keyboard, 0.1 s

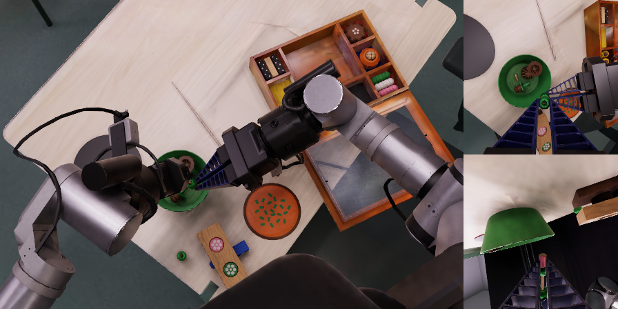R -59 1021 226, -78 48 -39, 33 -22 -92, 10. L -96 963 228, 29 87 39, 89 -40 23, 17. Camera 1105, 0 96 27, 100 0 0

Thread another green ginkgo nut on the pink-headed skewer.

R> x10 L> x17
